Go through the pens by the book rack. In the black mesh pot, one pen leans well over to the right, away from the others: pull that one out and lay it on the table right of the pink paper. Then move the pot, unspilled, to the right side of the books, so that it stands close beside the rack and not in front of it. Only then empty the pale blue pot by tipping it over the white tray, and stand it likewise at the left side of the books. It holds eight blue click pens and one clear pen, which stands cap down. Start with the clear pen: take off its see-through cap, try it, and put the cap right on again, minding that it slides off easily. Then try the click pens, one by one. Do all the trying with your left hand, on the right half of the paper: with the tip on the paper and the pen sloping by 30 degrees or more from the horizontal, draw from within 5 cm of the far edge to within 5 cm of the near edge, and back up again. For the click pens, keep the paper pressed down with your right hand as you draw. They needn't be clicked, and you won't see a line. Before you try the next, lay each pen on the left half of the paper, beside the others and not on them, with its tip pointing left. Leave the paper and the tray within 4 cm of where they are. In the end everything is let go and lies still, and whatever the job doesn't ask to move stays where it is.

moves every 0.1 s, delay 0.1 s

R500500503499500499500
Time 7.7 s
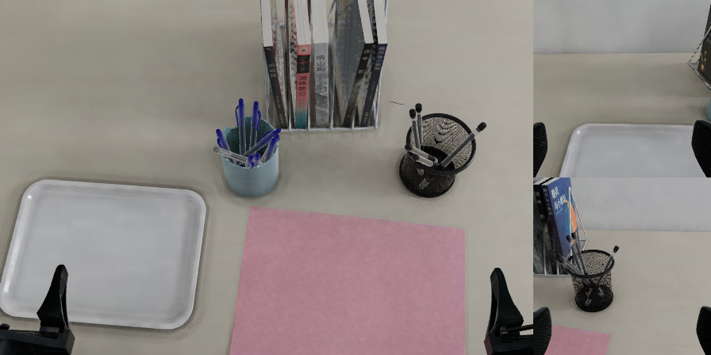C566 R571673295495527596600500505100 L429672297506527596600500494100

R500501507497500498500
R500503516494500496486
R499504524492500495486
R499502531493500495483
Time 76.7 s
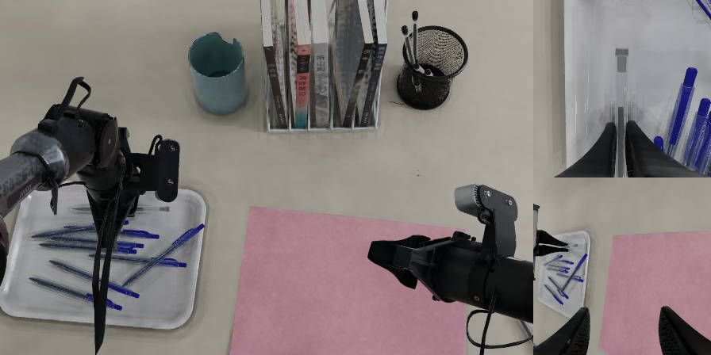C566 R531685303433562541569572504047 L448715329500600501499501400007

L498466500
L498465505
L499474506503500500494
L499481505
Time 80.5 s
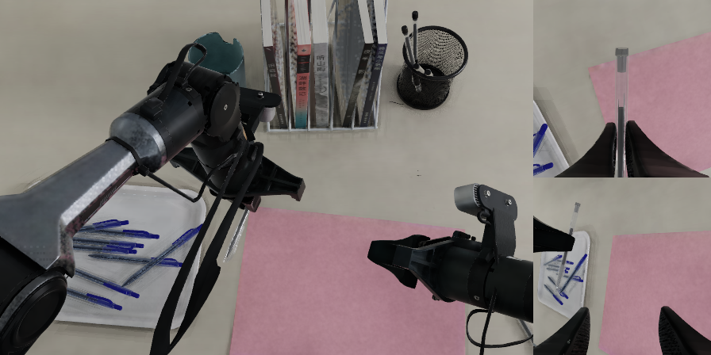C566 R531685304433562541569572504047 L492695323517598492591481464007

L538494504497488489494
L541493506497487487494
L539493507498488488494
L541492508499488487494
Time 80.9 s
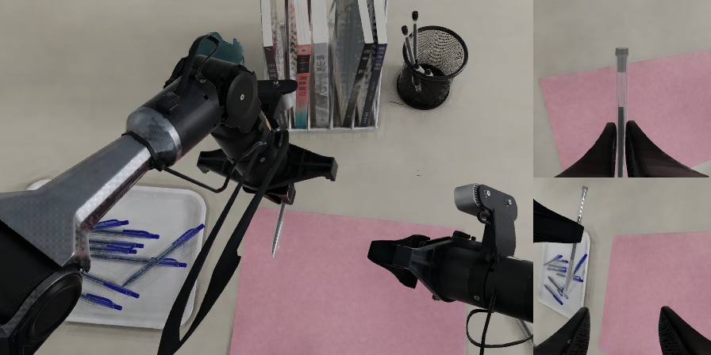C566 R531685304433562541569572504047 L505692324531595491593468481007

L544491510499489486494
L542491509500490486494
L543490510500490485494
L545489510500489484494
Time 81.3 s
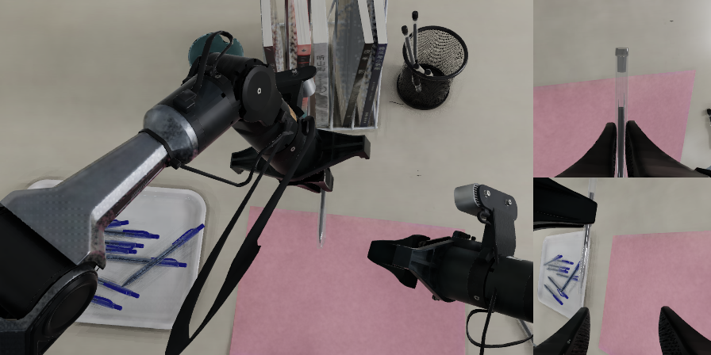C566 R531685304433562541569572504047 L517689327544590495589456492007

L541490510500490486494
L538490502501491487494
L533491495501493489494
L524494494501495492494
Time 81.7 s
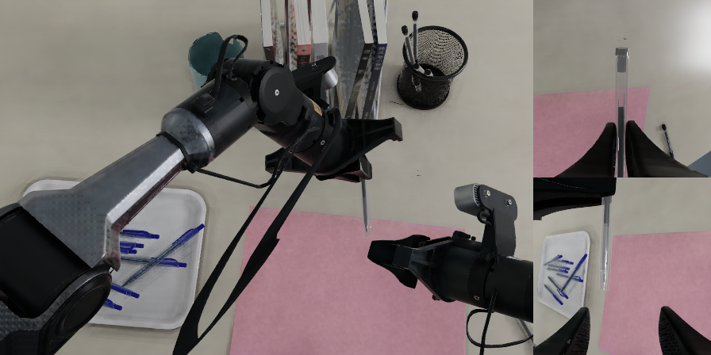C566 R531685304433562541569572504047 L528685329556583500583444500007

L515496489501497494494
L508497487501498496494
L507498486501498497494
L506498487
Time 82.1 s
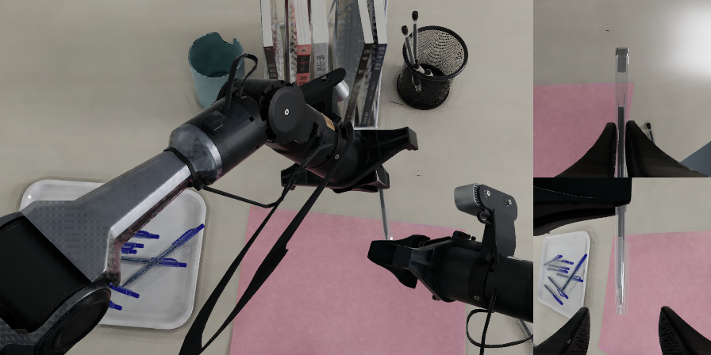C566 R531685304433562541569572504047 L532685325559581502581441503007

L506498489
L505498493
L505498494
L505498493
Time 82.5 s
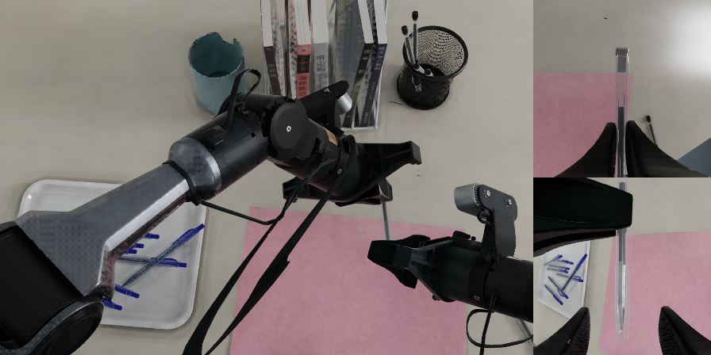C566 R531685304433562541569572504047 L532684321559581502581441502007

L505499492
L505498493
L505498496
L505498499
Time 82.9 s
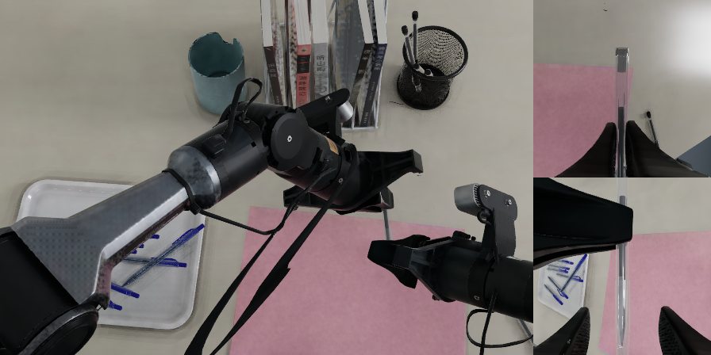C566 R531685304433562541569572504047 L533684319559581502581441502007

L504499500
L504499500
L504499500
L503498500
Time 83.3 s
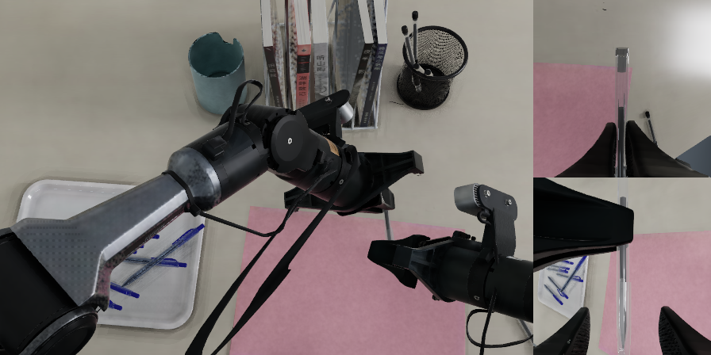C566 R531685304433562541569572504047 L533684318560580502580440503007

L502499500
hold
hold
hold
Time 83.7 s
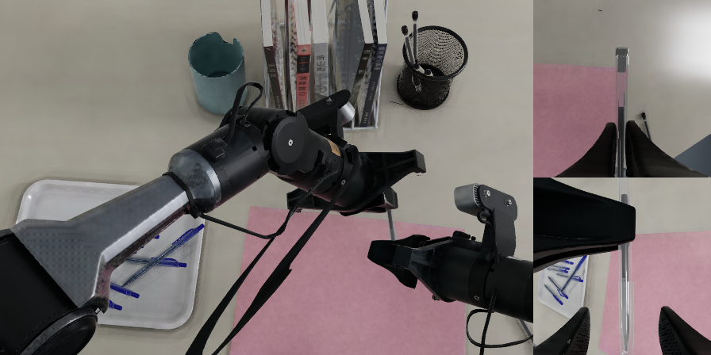C566 R531685304433562541569572504047 L534684319561579503579439503007

hold
R500499500500499500494
R500499500500499500494
R500500500500500500488
R500501499500500500488
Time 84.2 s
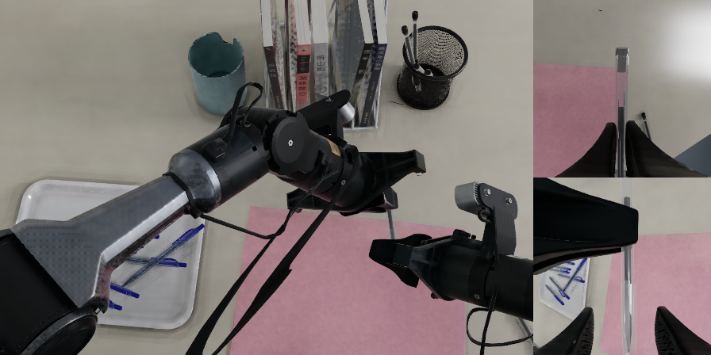C566 R531685304433562541569572504040 L534684319561579503579439503007

R500501499500500500488
R500501499500500500488
R500501499500500500488
R500501499500500500488
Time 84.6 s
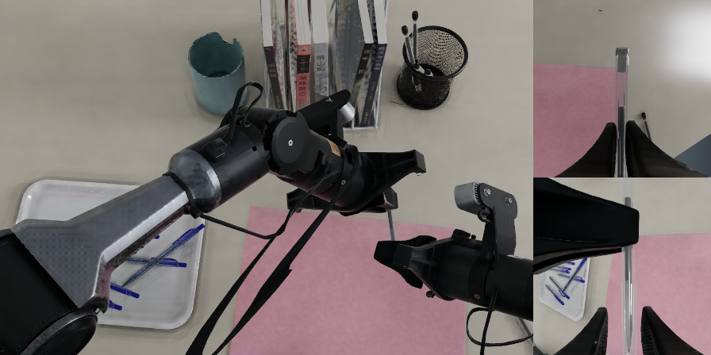C566 R531685304433561541569572505021 L534684319561579503579439503007

R500501499500500500489
R500501499499500500492
R500501499499500500494
R500500499499500501494
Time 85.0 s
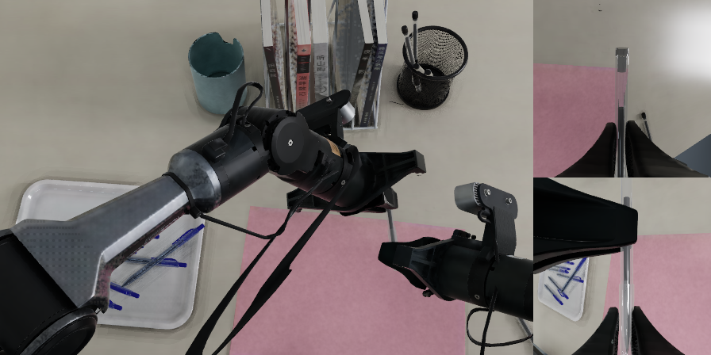C566 R531685304433562541569572505009 L534684319561579503579439503007

R500500499499500501495
R500500499499500500504
hold
hold
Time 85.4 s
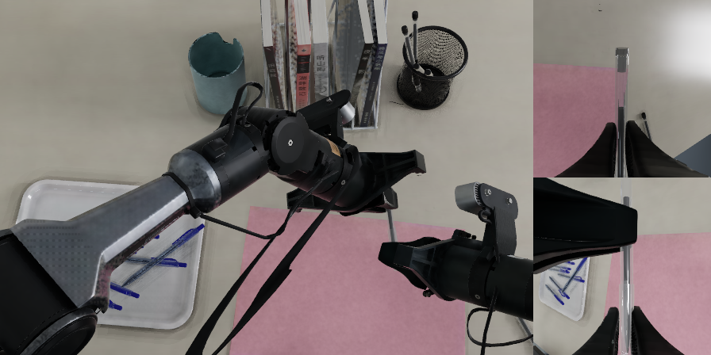C566 R531685304433562541569572504008 L534684319561579503579439503007

hold
hold
L499501504
L499502507499500501494
L498502515
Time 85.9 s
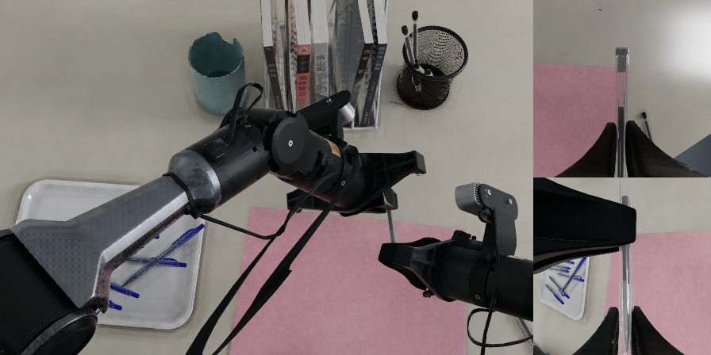C566 R531685304433562541569572504008 L534684318561580503579439503007

L498501521
L497500530
L496499536
L490500536
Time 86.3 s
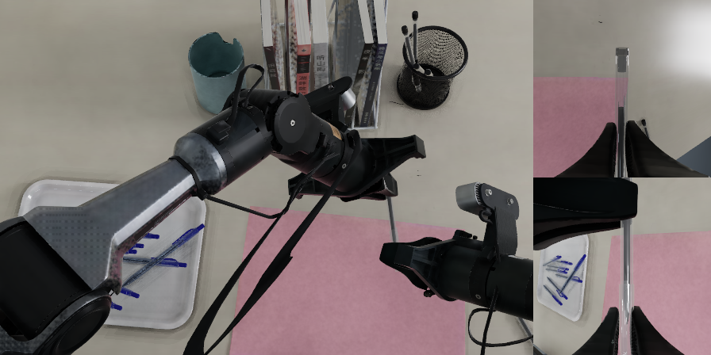C566 R532685304433562541569572503008 L534685324560580502580440503007

L484500534
R504500500 L477501523504501502494
R509501500 L474503513508502504494
R523503501 L483505503514504506494
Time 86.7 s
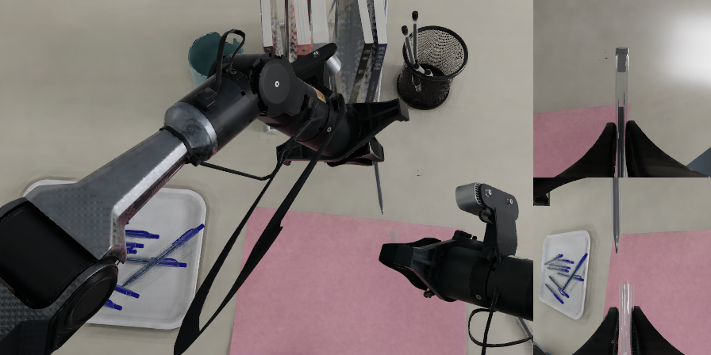C566 R532685304433562540569572504008 L530684334560580504580440503007

R535505502501499498500 L493503500519504506494
R538514506501496495500 L500502499521505506494
R536520511501492492500 L504501497521506506494
R529519513501492491500 L503501499518506505494
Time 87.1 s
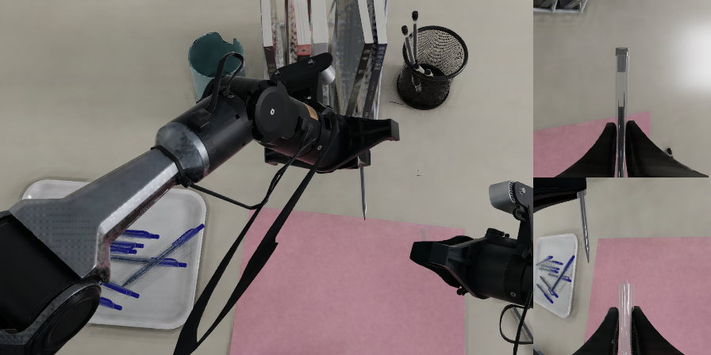C566 R542687305434563540571571505008 L527686333556581516583445489007

R527521516503491490500 L502501500517506504494
R527525518503490489500 L502501500517506504494
R526526519504490489500 L503500500517506504494
R527528521505489489500 L504500499519507504494
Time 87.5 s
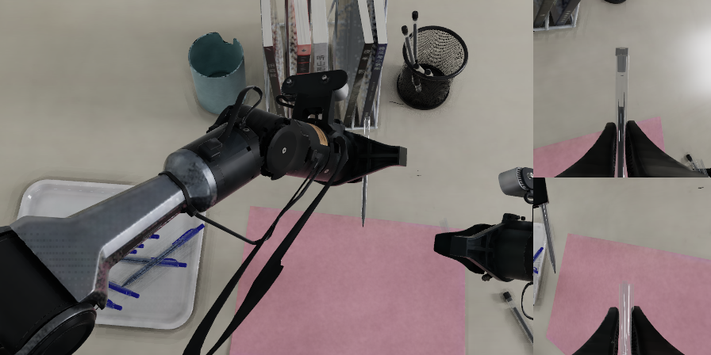C566 R549693309436568534575564513008 L528687332554580525584451476007

R529530522506488488500 L505500498520508503494
R524524517505490490500 L504499499516506502494
R517524514504493492500 L505499499517508502494
R511525512503494494500 L505499498519510502494
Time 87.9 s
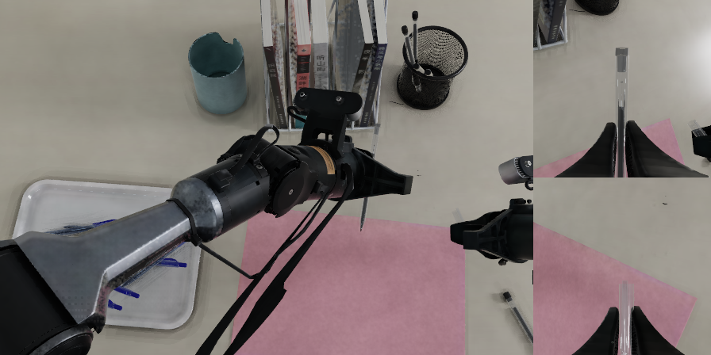C566 R557702316439574529579554528008 L530688331554576537583461460007

R505526510502496496500 L507499496522512501494
R500524508502499497500 L508499495523513501494
R499519506 L509500495523514500494
R500515504 L509501495522515500494
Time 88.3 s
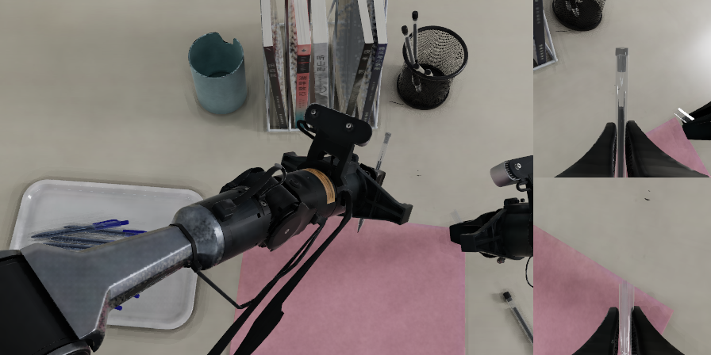C566 R559710318441576527580550533008 L531690329558568545577472442007

R500515501 L509501495522516499494
R500516498 L509501495521517498494
R501514498 L510502493519517497494
R501511497 L509505492516516497494
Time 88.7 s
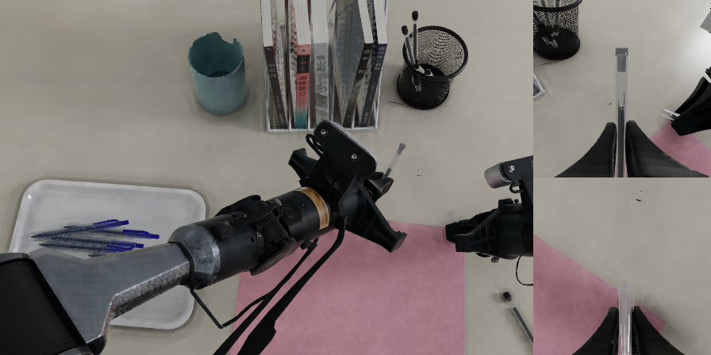C566 R559713319441576529580549534008 L534690327568556548565487425007

R501508497 L506505495512512497494
R500506497 L505505496510511497494
R500506497 L505505497510511496494
R501505497 L504505497510511496494
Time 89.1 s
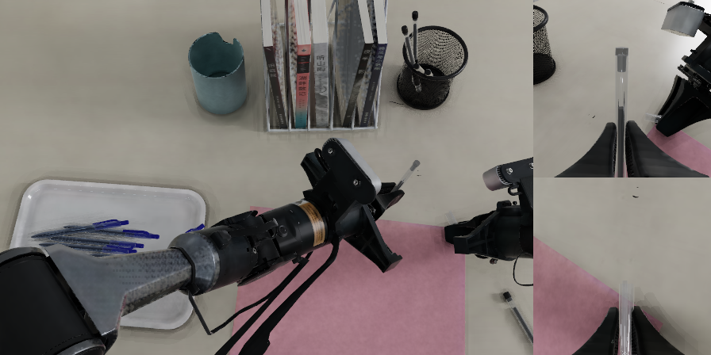C566 R559715319441576529580549534008 L537690324576547545554494416007

R501505497 L503505496508510497494
R500505497 L502505497507509497494
R500504497 L501504499504506499494
R501504497 L500504500502503500494
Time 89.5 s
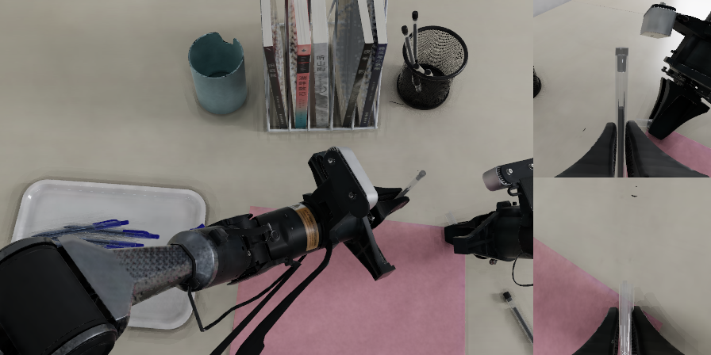C566 R559715319441576529580549533008 L539691323583539540543500410007

R501504497 L499504501
R501503498 L498504502
R501503498 L498504502
R501503498 L498504502
R501503498 L499503501
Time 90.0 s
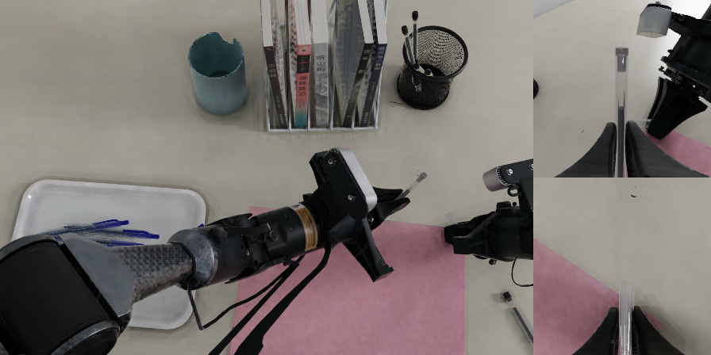C566 R559715319442576529580549533008 L539691322584538539542501409007

R500503498 L499502501
R501502498
R501502498
R501502499
